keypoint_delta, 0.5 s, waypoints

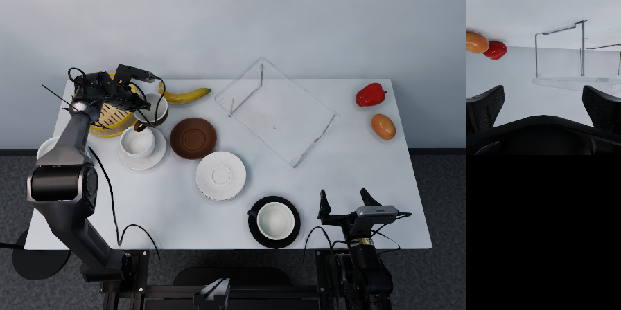R 290 737 186, -2 31 95, -100 4 -4, 100. L -295 747 466, 8 93 36, -96 -3 29, 7. Camera 881, 0 93 37, 100 0 0

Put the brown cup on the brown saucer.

R500500500505499500496500500 L587520485549501489527500477
